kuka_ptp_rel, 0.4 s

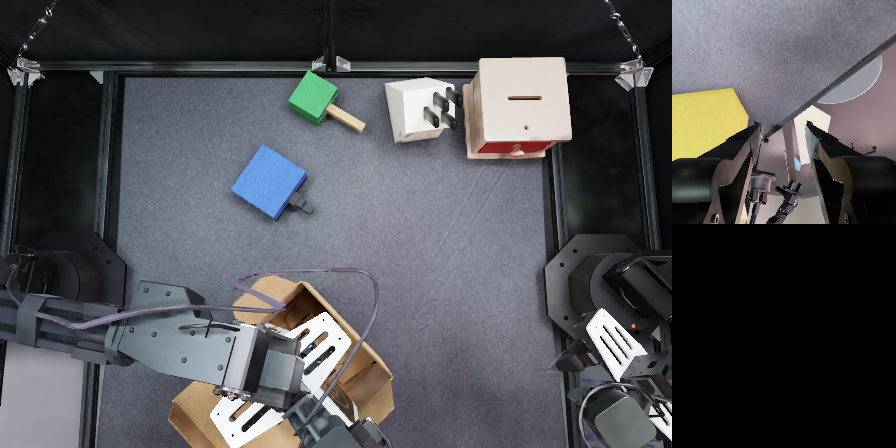R joints 41 -52 44 -5 69 6, -120 -304 230, -28 38 -88, -81 -58 0, 34. L joints -9 12 -26 -14 93 38, -111 36 284, -27 -15 -95, 67 -74 -7, 29. Camera -3 -1 857, 14 0 -99, 0 -100 0

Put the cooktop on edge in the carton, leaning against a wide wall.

R: GRIP(33.7)
L: PTP_REL {A1 -1.22, A2 -2.78, A3 13.79, A4 1.85, A5 -12.41, A6 1.46}
L: GRIP(0.0)
